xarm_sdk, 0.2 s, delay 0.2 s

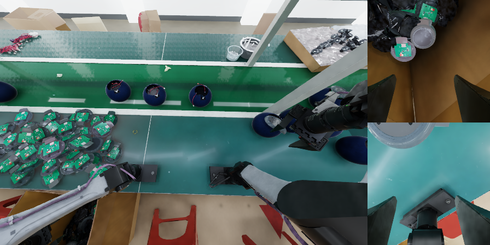R 150 -383 758, 14 -14 -98, -71 -71 0, 76. L -274 612 469, -20 29 -94, 72 69 6, 76. Camera 35 1 1145, 39 1 -92, 3 -100 0
right.set_servo_cartesian([150.4, -383.0, 758.3, 179.9, -11.1, -45.0])
right.set_gripper_position(739)
left.set_servo_cartesian([-273.8, 611.7, 469.1, 176.4, -20.2, 135.0])
left.set_gripper_position(739)

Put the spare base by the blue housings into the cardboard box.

right.set_servo_cartesian([150.6, -383.1, 758.5, 179.9, -11.2, -45.0])
right.set_gripper_position(747)
left.set_servo_cartesian([-274.9, 615.2, 601.8, 175.7, -23.1, 134.8])
left.set_gripper_position(738)
